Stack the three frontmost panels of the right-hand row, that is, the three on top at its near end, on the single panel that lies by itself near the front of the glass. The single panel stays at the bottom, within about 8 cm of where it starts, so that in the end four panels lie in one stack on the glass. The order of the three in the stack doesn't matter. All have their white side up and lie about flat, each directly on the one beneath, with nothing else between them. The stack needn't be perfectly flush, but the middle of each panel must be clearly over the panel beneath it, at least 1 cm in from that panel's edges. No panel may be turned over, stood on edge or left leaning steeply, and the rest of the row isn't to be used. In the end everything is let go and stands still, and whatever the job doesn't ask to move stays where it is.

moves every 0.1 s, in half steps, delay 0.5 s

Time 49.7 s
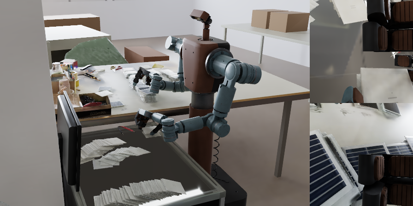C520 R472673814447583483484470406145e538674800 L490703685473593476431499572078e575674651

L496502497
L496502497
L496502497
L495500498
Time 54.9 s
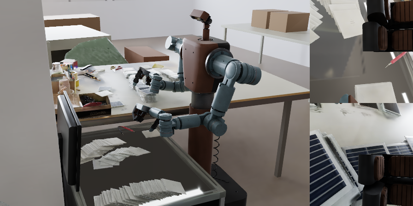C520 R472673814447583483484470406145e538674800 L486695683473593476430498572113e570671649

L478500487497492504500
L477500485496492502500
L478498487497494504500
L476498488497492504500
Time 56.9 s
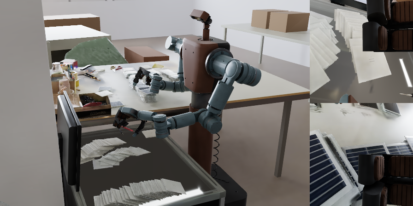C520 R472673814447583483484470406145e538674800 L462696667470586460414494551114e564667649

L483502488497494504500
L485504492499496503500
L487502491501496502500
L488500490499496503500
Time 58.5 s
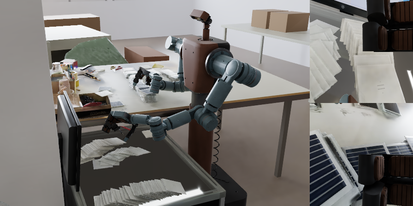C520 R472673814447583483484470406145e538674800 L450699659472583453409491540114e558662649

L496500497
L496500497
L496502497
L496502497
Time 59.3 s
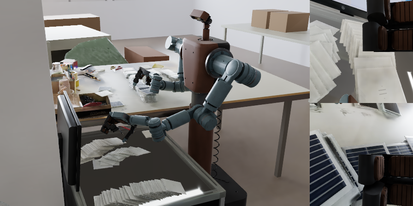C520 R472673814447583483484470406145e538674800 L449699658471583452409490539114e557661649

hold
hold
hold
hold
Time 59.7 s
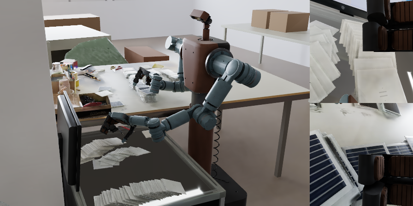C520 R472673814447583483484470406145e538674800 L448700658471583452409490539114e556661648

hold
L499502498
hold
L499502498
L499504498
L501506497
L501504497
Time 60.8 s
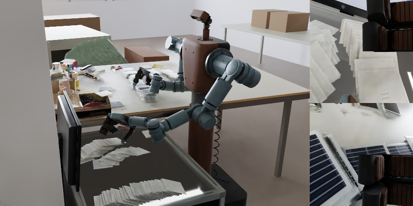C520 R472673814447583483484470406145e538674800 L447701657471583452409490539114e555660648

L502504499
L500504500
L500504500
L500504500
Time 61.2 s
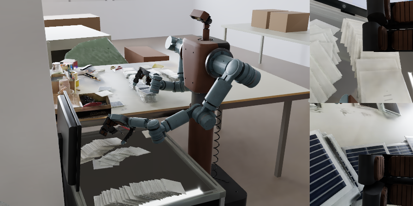C520 R472673814447583483484470406145e538674800 L447701656471583452408490539114e555660648

L500506500
L500506500
L500504500
L500504500
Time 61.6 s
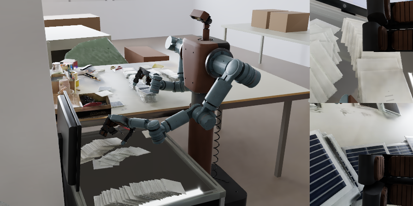C520 R472673814447583483484470406145e538674800 L447702656471583452408490538114e555660648

L500504500
L500504500
L500500500
L500500500
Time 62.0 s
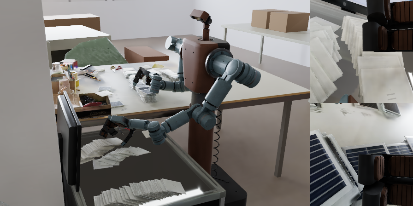C520 R472673814447583483484470406145e538674800 L448704656471583452408490538114e555660648

hold
hold
L499500503500500500491
L497500504500500500490
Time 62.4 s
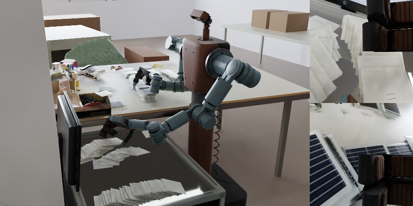C520 R472673814447583483484470406145e538674800 L447704656471583452408490538114e555660647

hold
L499502503500500500489
L499504503500500500489
hold
L498502501
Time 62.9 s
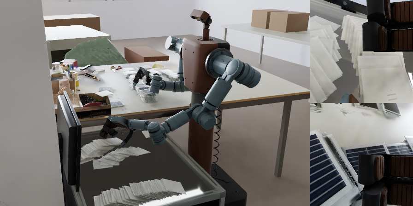C520 R472673814447583483484470406144e538674800 L447704656471583452408490538105e555660647

L499502503500500500489
L499502503500500500489
L498502501500500500488
L498500501500500500490
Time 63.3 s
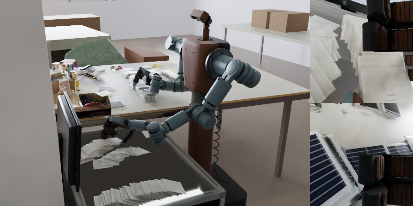C520 R472673814447583483484470406144e538674800 L447705656471583452408490538094e555659647

hold
hold
hold
hold
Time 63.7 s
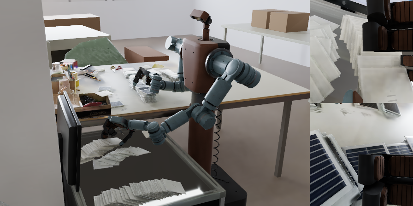C520 R472673814447583483484470406144e538674800 L446705657471583452408490538085e554659648

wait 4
L502498499
L500494500
L501486502504500496500
L504480503507500492500
L504472504507500492500
L508466507511500490500
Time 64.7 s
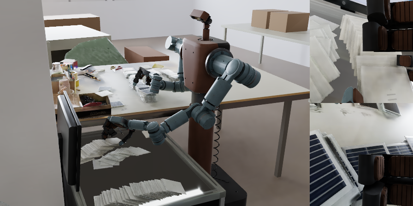C520 R472673814447583483484470406144e538674800 L446705657471583452408490538080e554659647

L504480503506500495500
L499496498
hold
hold
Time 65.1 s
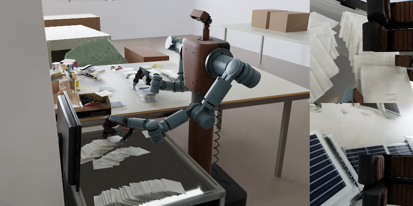C520 R472673814447583483484470406144e538674800 L448702658476587456407493537079e554659647

L508498507500504500500
L519496515500506500500
L522496516501506497500
L512498510
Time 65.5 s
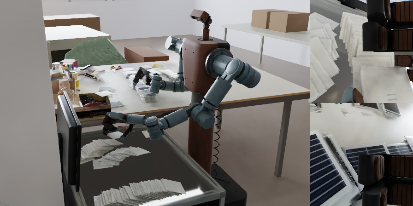C520 R472673814447583483484470406144e538674800 L448698659479589459407495537079e554659647

L513500507500506500500
L520500512500508500500
L522500513502506499500
L523500515502506499500
L523502515499508498500
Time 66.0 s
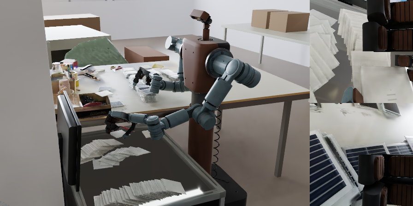C520 R472673814447583483484470406144e538674800 L451698662478589461409496541078e556660647

L521500514501508497500
L521500514502506499500
L522500513500506500500
L525502514501506497500
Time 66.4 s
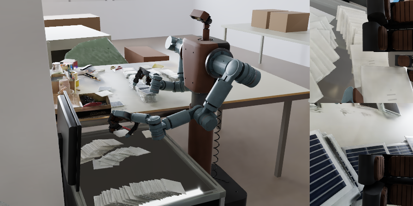C520 R472673814447583483484470406144e538674800 L456698664477590463411496545078e558662648

L522502513502506499500
L522502513502508499500
L522502513501508497500
L522502513502506499500
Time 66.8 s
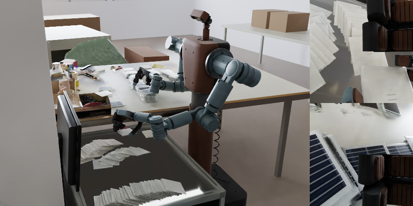C520 R472673814447583483484470406144e538674800 L460698667476590464413497550078e560664648

L522502513502506499500
L522502513501508497500
L522502513500508500500
L522502513500506500500
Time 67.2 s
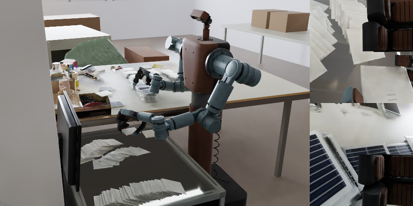C520 R472673814447583483484470406144e538674800 L466698671475591467416497555078e562666648

L524504512501506497500
L524504512502508499500
L522504513502508499500
L522504513501506497500
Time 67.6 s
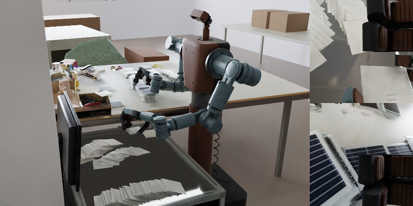C520 R472673814447583483484470406144e538674800 L471698674475592469419498559078e564667648

L522504513501506497500
L522504513502506499500
L520504512502506499500
L519504511502506499500
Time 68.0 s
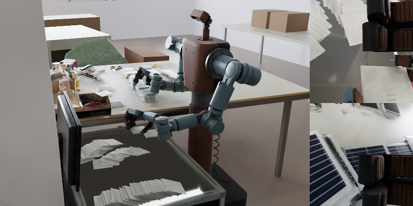C520 R472673814447583483484470406144e538674800 L476699677474592471423498563078e567669648

L516504510502506499500
L516504510
L513502509499504498500
L513504507
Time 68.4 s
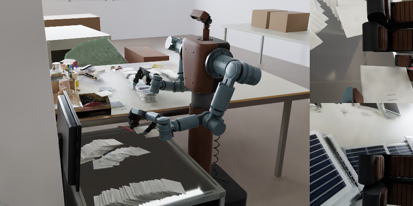C520 R472673814447583483484470406144e538674800 L481700680474593474426498567078e569671649

L510502506500504500500
L510502506
L506502504502502499500
L506504504
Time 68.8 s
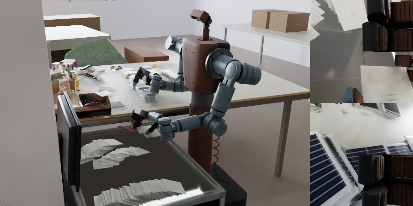C520 R472673814447583483484470406144e538674800 L484701682474593475428498570078e571671649

L507502505
L507502505
L506502504
L504502503
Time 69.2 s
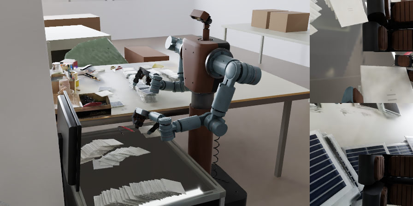C520 R472673814447583483484470406144e538674800 L486701683473593476430499572078e571672649

L504502504
L504502504
L504502503
L504502503
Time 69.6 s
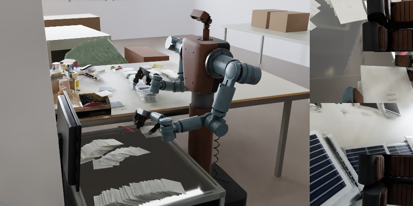C520 R472673814447583483484470406144e538674800 L488702684474594476430499572078e572672649

L504502503
L504502503
L504500503
L504500503
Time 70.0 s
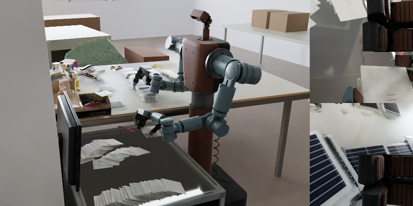C520 R472673814447583483484470406144e538674800 L489702684474594476431499572078e574673650

L504502503
L504502503
L504502503
hold
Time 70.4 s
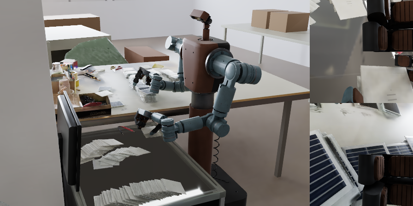C520 R472673814447583483484470406144e538674800 L490703685474594476431499572078e574673650

hold
hold
hold
hold
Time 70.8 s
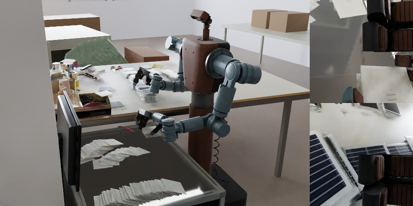C520 R472673814447583483484470406144e538674800 L491703685474594476431499572078e575674651

L500502500
L503504501
L503504501
L501504502
L500504500
L500506500
L500506500
L500504500
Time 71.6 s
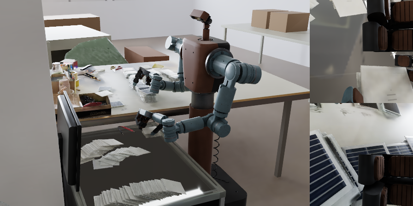C520 R472673814447583483484470406144e538674800 L491704686474594476431499572078e576674651

L500504500
L500504500
L500504500
L500506500
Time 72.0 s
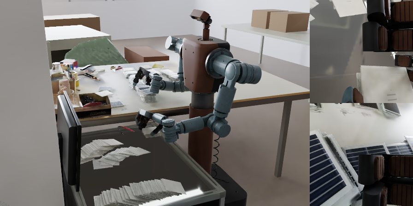C520 R472673814447583483484470406144e538674800 L491704686473593476431499572078e576674651

L500506500
L500504500
L500504500
L500504500
